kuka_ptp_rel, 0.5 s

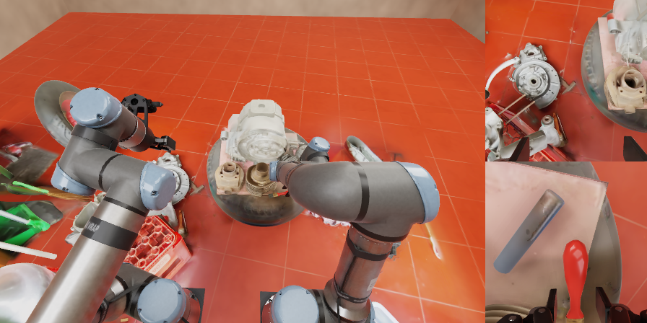R joints -88 -111 -117 -46 106 78, 504 -224 248, -6 27 -96, -97 -23 0, 40. L joints 72 -126 112 -103 -81 -16, 378 246 648, 48 2 -88, 1 -100 -1, 87. Camera -107 -43 1183, 64 3 -77, 4 -100 0

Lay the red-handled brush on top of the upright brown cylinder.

R: PTP_REL {A1 0.00, A2 -0.46, A3 -0.19, A4 0.66, A5 0.00, A6 0.00}
R: GRIP(40.0)
